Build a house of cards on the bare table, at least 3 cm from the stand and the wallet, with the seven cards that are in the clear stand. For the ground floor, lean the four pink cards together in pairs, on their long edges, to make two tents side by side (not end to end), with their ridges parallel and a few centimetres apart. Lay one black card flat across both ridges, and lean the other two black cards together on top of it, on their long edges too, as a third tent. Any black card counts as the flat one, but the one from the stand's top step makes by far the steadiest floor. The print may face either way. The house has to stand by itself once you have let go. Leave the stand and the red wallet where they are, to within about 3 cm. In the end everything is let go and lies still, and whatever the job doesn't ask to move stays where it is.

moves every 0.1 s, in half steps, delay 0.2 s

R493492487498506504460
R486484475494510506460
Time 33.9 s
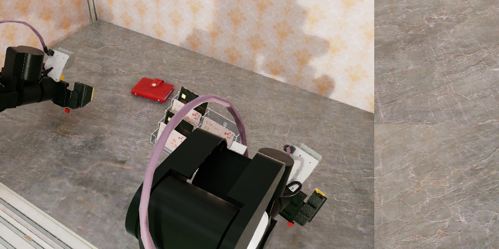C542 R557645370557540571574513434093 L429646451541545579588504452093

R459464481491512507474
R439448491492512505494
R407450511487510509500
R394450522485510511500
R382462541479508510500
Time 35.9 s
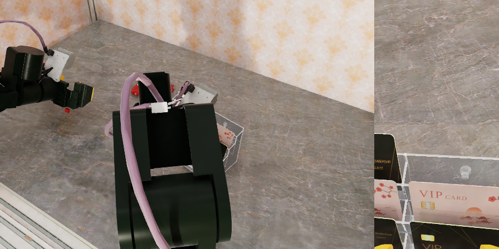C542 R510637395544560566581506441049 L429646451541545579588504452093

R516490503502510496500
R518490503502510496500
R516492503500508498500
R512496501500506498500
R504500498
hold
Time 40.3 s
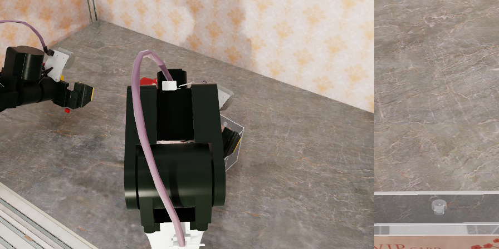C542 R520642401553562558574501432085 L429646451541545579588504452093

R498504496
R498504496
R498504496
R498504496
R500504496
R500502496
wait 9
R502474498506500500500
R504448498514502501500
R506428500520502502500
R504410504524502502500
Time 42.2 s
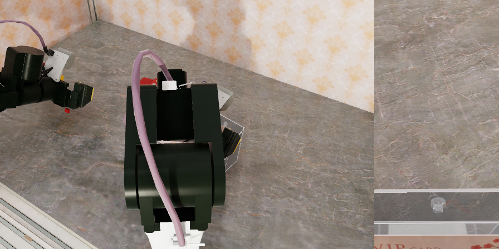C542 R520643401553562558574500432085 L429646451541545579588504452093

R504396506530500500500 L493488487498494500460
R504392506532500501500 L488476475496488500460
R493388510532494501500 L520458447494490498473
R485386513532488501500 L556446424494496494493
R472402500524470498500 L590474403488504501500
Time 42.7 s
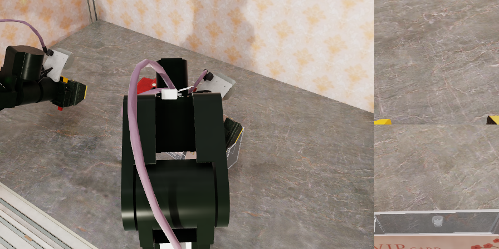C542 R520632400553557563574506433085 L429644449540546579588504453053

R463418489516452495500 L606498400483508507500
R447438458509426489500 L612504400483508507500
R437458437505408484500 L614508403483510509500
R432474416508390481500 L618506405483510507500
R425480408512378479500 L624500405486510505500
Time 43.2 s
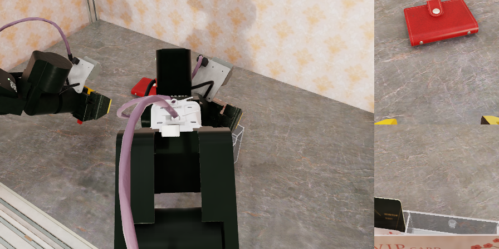C542 R516620395538553575586508450085 L454640426553551568579499439048

R425484406516374477500 L625502414488510503500
R421486410520372477500 L623508419492510503500
R419494409522376480500 L596514449496504502500
R417504403523378482500 L576516472500502502500
R425512408523386486500 L544522505502494504500
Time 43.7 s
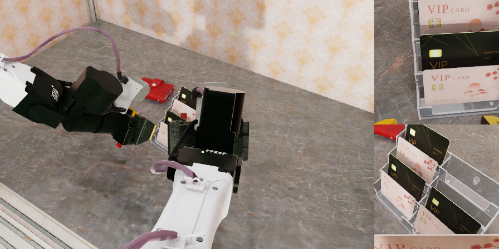C542 R512620376494552585600499508085 L482640405562557554569494428048

R432512414525394490500 L530524526502490506500
R433522433522408496500 L514528531501488508500
R436522449522422500500 L505534533501488508500
R442510477518442505500 L502528530501488508500
R456504503509462509500 L504522526504490506500
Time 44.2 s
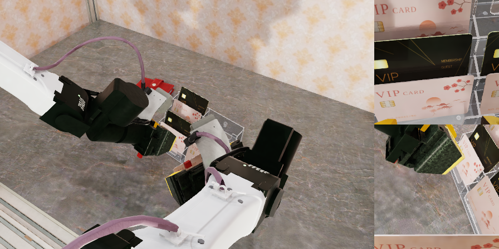C542 R506627361453551572581493558085 L491645403561559552568495426048

R461500513505472510500 L506508521504490502500
R461504511503478514500 L505502518504492500500
R465500507503482514500 L503498518504492500500
R471492508505484512500 L503498518504492500500
R477484506509488511500 L503498518504492500500
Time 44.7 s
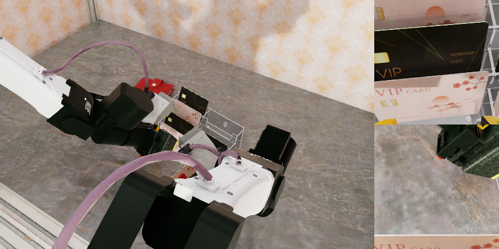C542 R500634360439552559569499572085 L491649404559561553569497427048

R481476507513490509500 L503498518504492500500
R484476505513492509500 L501500516502492500500
R484476503513492509500 L497502512502494502500
R484476503513492509500 L498502506
R484476503513492509500 L498502502
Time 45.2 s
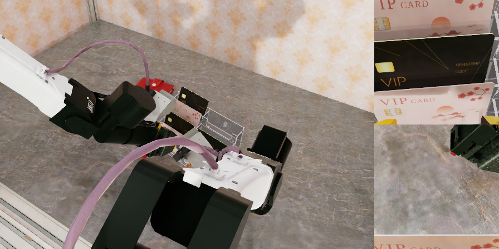C542 R499636361437553556567502574085 L492648406558560555570498429048

R486478503511492507500
R490482503510494505500
R494486504508496503500
R498490504506498500500
R500494502
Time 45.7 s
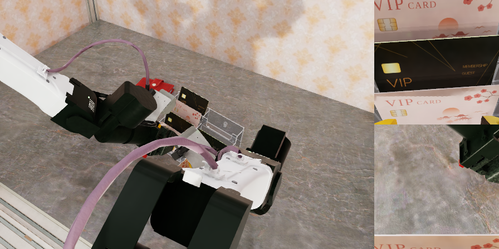C542 R497634361433548556565502576085 L491648407556561556571499430048

R502496502
hold
hold
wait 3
L508504505500496500540
L515506511500492500540
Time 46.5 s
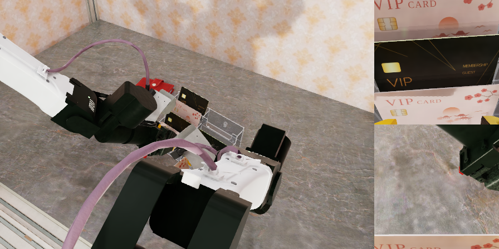C542 R496632361432547557564501576085 L491648407556561556571499430048

L513506511500492500526
L505510510500494502506
L499514512
L501514512
L501516512
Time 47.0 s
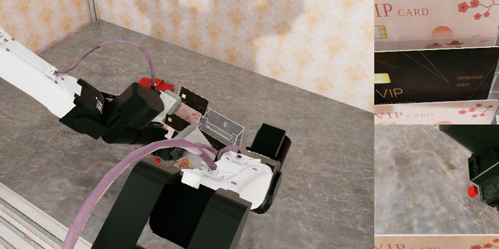C542 R497632361432547557564500576085 L494650407555561557573498432092

L501514510502498502500
L503508508
L504504506
L502504506502498500500
L500502506
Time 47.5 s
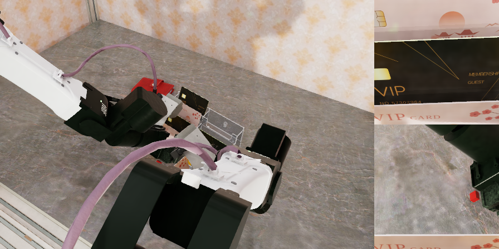C542 R497632361432547557564500576085 L494653409553563557574500432092

L502500506
L500498506
L500498506
L500498506
L500498504
L500498504
hold
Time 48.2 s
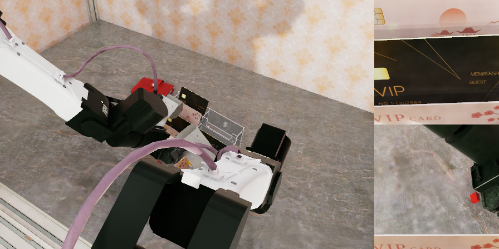C542 R497632361432547557564500576085 L494654409552563558574501433092

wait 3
L502498502
L504496504
L504496504
L504496502
L504498502
L504498502
L504498502
L504498500
L504498500
L504496500
L502496500
hold
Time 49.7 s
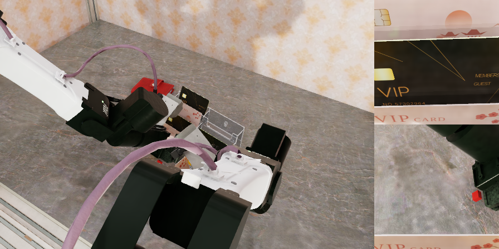C542 R497632361433547557565500576085 L494654410552562559575501433092

hold
hold
L500498498500500500489
L500498500500500500489
L500498500500500500494
hold
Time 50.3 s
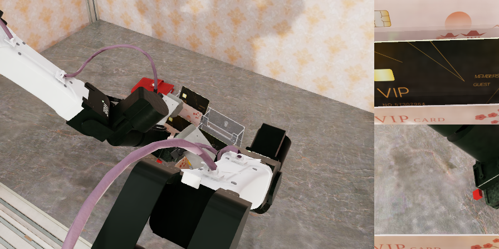C542 R497632361433547557565500576085 L494654410552562559575500433086

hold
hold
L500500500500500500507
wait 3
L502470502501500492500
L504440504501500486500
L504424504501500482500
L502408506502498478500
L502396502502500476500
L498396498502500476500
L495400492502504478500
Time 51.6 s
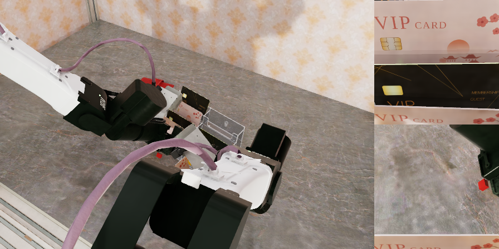C542 R497632361433547557565500576085 L495647411555559559575497434083

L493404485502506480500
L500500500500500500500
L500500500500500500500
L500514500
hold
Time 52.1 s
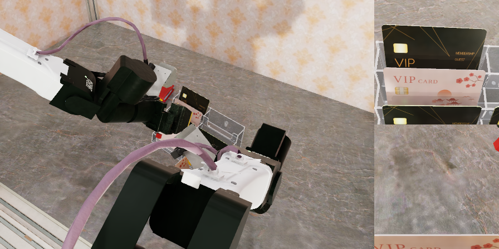C542 R497632361433547557565500576085 L496634411560552560574490434082

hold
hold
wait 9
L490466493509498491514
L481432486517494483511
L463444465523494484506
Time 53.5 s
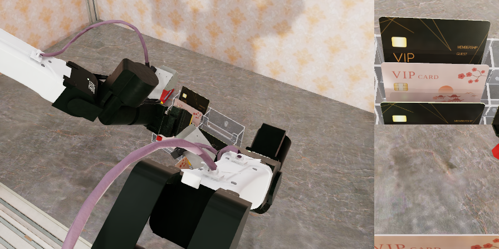C542 R497632361433547557565500576085 L496636411560553560575491434084

L448462444527496486500
L451516436520502500500
L456562444513506513500
L472550470507502511500
L485528485504500506500
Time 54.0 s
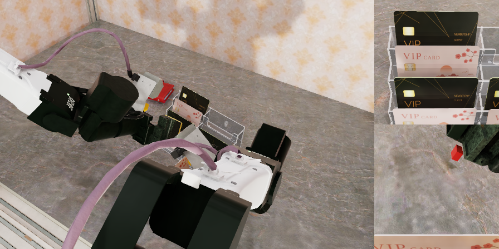C542 R497632361433547557565500576085 L488634403561544566574496433092

L494514496
L494514496
L496516494
L496516494
L496516494
L494516494
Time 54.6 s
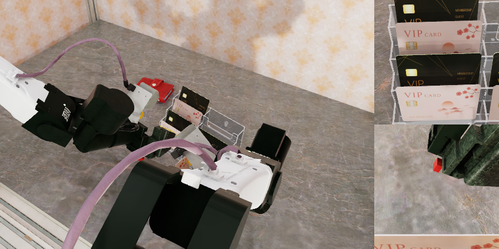C542 R497632361433547557565500576085 L486636402560544566574499433092

L494512496
L496508498
hold
hold
hold
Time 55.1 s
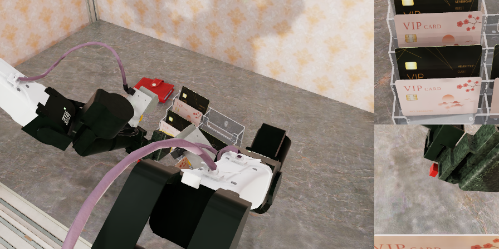C542 R497632361433547557565500576085 L486638401560545566574501433092

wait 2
L510510501492506501500
L520522502484512505500
L529538514479514506500
L536546529477512508500
L529540534485504507500
L520528528492500505500
L517514513494502504500
L521502510
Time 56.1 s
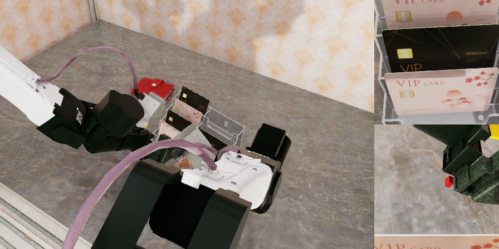C542 R497632361433547557565500576085 L488648405558553562573500431092

L521492510
L517490507
L516490505
L516488503
L516488503
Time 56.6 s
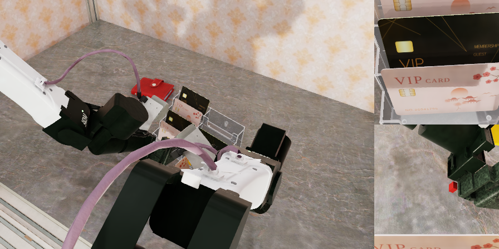C542 R497632361433547557565500576085 L488650406557555562573501432092

L516490503
L512492503
L506498502
hold
L498504500
hold
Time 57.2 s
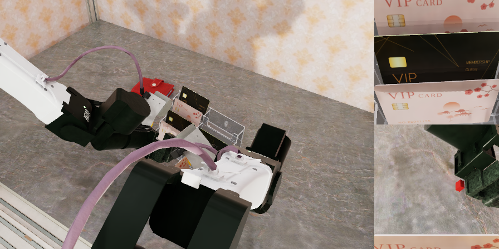C542 R497632361433547557565500576085 L490649407559554560572498431092

hold
hold
hold
L511500509502498500500
L519502516504496500500
L519502514
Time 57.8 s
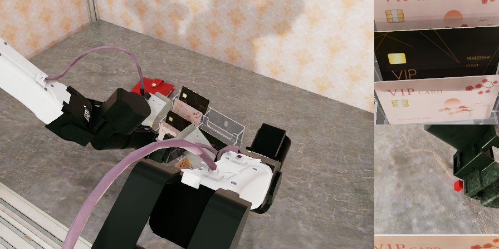C542 R497632361433547557565500576085 L490649407558556559572498431092

L511506513502496502500
L505508512
L505510514
L503514512502496504500
L503514510
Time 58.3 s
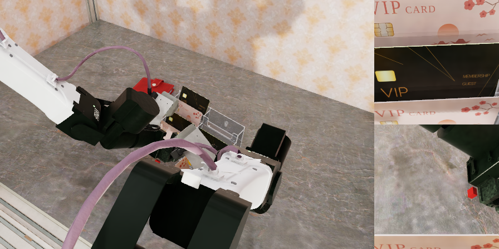C542 R497632361433547557565500576085 L494650409557556560573498432092

L504510506
L500508506
L498508506502498502500
L498504504
L500502504
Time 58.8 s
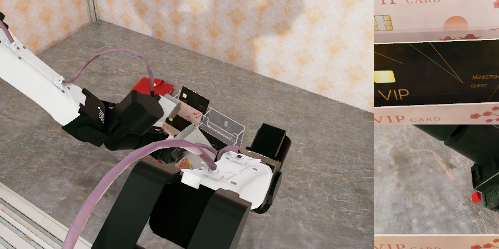C542 R497632361433547557565500576085 L494653410556557561574500433092

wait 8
L498496502
L498496502
L498496502
L498498502
hold
hold
hold
hold
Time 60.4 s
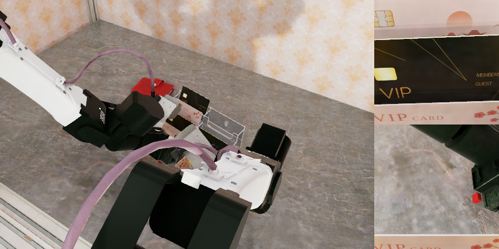C542 R497632361433547557565500576085 L494654411555557561574501433092

hold
L502498502
L502496502
L502496502
L502496502
L502496502
L502496502
L502496502
L502496502
L502496502
L502496500
L502496500
L502498498
L502498498
hold
L502494498
L502490498500502498500
L500492498
L500492498
L502494498
L502498500
L504498500
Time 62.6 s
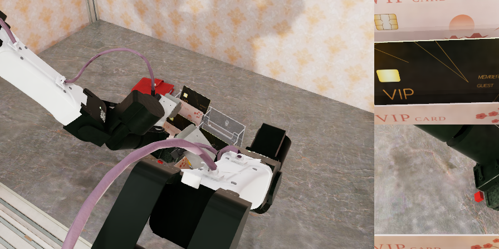C542 R497632361433547557565500576085 L494653411555556562574501433092

L504500502
L504500500
L504498500
L504500498
L504500498
L504500498
L504500498
L504500498
L504500498
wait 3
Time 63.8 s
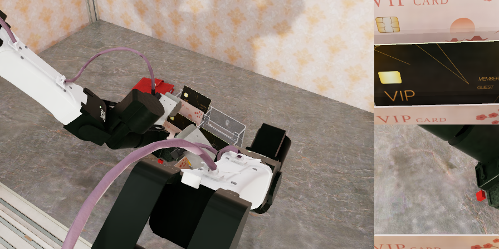C542 R497632361433547557565500576085 L494653412555556562574501433092

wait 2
L498500498
L498496498
L498496498
L498496498
L500498500
L502502500
L502502502
L502504502
L500506502
L500506502
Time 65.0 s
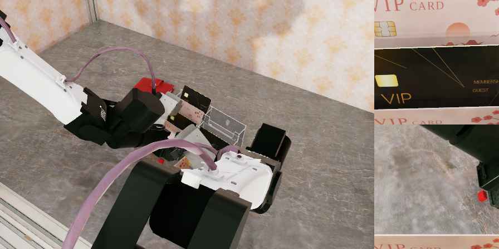C542 R497632361433547557565500576085 L495652412556556561574500433092

L498506502
L498506502
L498508502
L498508502
L498506502
L496506502
L498502500
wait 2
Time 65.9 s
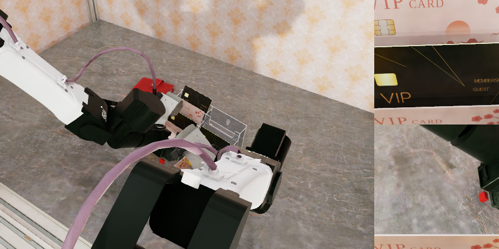C542 R497632361433547557565500576085 L495653412556556561574500433092

hold
L498502500500500502489
L498502500500500502489
L498502500500500502494
hold
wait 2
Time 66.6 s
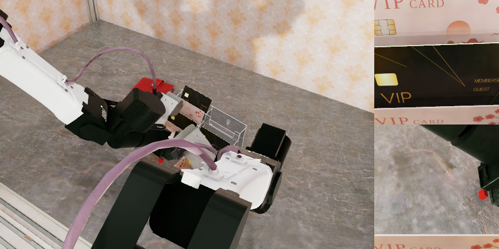C542 R497632361433547557565500576085 L495653412556556561574500433085

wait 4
L498498496
L501494492500502500500
L499494492
L497492490
L495494488
L493494485
L493496487
L491498489
L491498489
L491498491
L491498491
L491498489
L491498491
L491498491
L493500491
L494500496
L498498498
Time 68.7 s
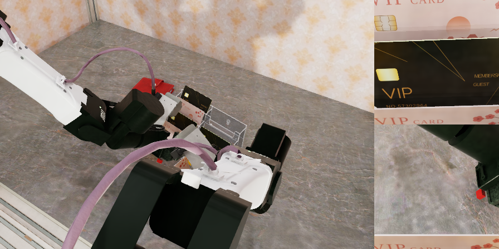C542 R497632361433547557565500576085 L495653411556556561574500432085

hold
hold
hold
L500500500500502502508
L500500500500502502508
L500498500500500500506
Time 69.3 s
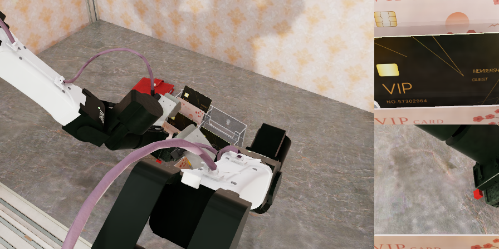C542 R497632361433547557565500576085 L494653411556556561574501432086

L508490501
L508490501
L508490501
L508492505
L509494511
L509494511
L511496513
L513496509
L513496509
L515496509502500494500
L515496511
L515496511
L515496509
L515496509
L515496511
L513496509
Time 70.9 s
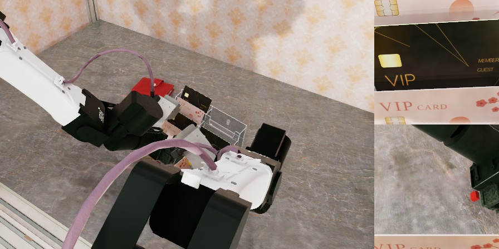C542 R497632361433547557565500576085 L493654411555557561573502432092

L511498509
L508504507
L504508504
L500512500
L498508500
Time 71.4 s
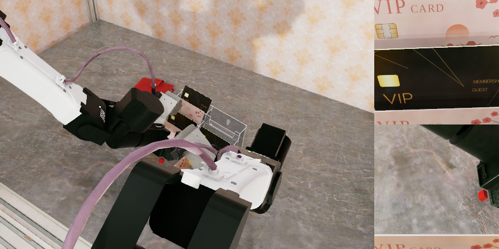C542 R497632361433547557565500576085 L495652412557555562574500432092

hold
hold
hold
L500500500500500502489
L500500500500500502489
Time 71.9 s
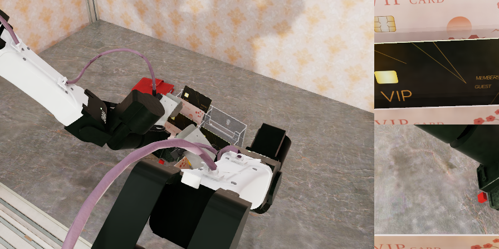C542 R497632361433547557565500576085 L495653412556555562574501432092

L498500500500500502494
L496502500
L496504500
L496504500
L496504500
L496504500
L496502500
hold
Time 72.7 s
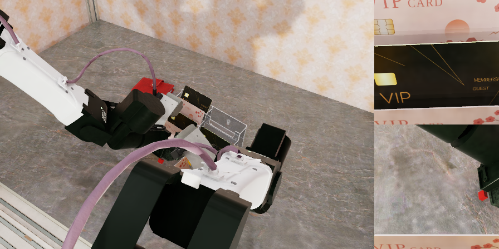C542 R497632361433547557565500576085 L496653412556555562574501432085

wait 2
L502470500500500494500
L504440502501500486500
L504424502503500482500
L504408504504500480500
L504394502504500476500
L500390502504500474500
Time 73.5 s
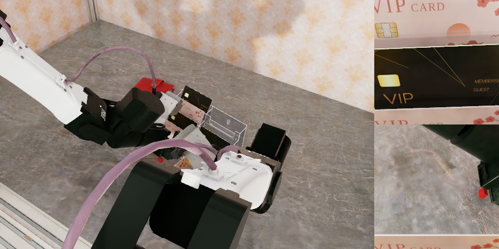C542 R497632361433547557565500576085 L495651412557554562574500432085

L501390492504504474500
L503390484504510474500
L492404479506520480500
L480418474507528483500
R500494526506508496500 L456436466511544487500
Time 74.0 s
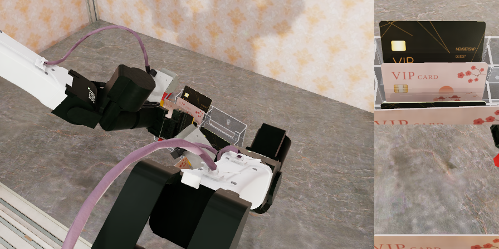C542 R497632361433547557565500576085 L497635412564546562572493431085

R502488552513516493500 L443444463515556485500
R474502576512518495500 L421452462521574486500
R451518588510520499500 L409456457525590482500
R424530596510518503500 L399466456528598480500
R416536604510520505500 L398474448528604478500
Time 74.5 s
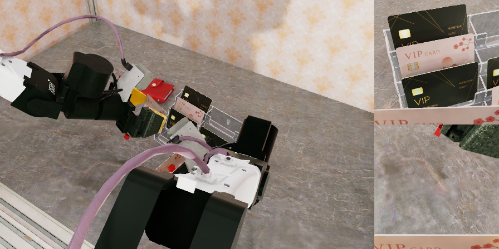C542 R492632367434546559565496576085 L483632409577545544551497414085

R409534609510520505500 L400486442526604480500
R407528613514518503500 L399496436524604480500
R424524594512514503500 L397514436518600479500
R444516580514512501500 L391536435511596483500
R469508558510510501500 L398532446509582483500
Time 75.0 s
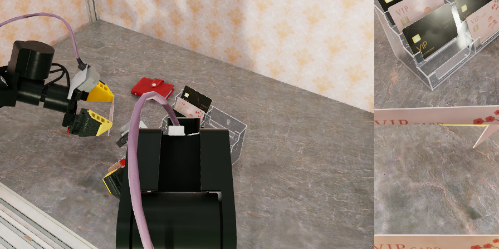C542 R469645379432548555563501577085 L459635410591541507505505400085

R483514537506506498500 L407524455510572481500
R490512529 L433522459506556480500
R494508528504504498500 L456518466503544482500
R498500530506504500500 L489522459495534490500
R500494528508506501500 L509520459486528495500
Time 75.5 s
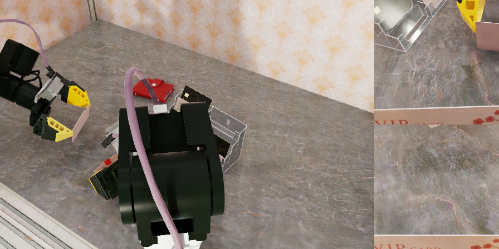C542 R462651383432549554563503578085 L442642410590538478472512405085

R500494524508506501500 L516516455484522497500
R500496522508506501500 L516514451482520499500
R502496520508506499500 L511508457482516499500
R502496520508506499500 L511504465484514497500
R503494518506506498500 L508496473488510495500
